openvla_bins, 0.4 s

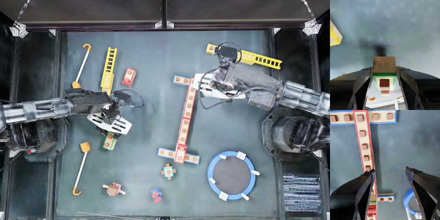R 153 -52 705, 1 9 100, 98 22 -3, 44. L -195 96 807, -8 52 85, 92 36 -13, 31. Camera 853, -1 -11 -99

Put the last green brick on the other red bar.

96 119 101 135 127 119 212 134 121 126 136 142 163 0
